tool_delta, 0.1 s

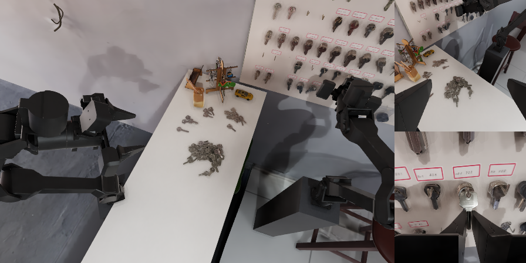R 526 676 517, 44 34 83, 89 0 -46, 4. L -157 481 248, 81 51 30, 36 -1 -93, 86. Camera 883, -2 89 46, 100 2 0

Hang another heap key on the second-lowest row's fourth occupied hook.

R498500502501511500496 L500500500500500500500
